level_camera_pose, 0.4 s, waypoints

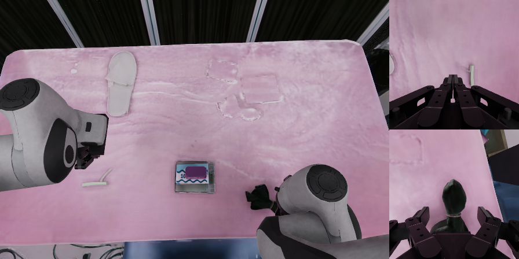R 229 805 80, 2 100 -2, -34 -1 -94, 75. L -290 697 208, 0 100 -1, 0 -1 -100, 1. Camera 858, -2 93 37, 100 2 0
R557701270502600498466499406075 L428674302500600499500499400001

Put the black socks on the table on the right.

R557684270500600499465499406075
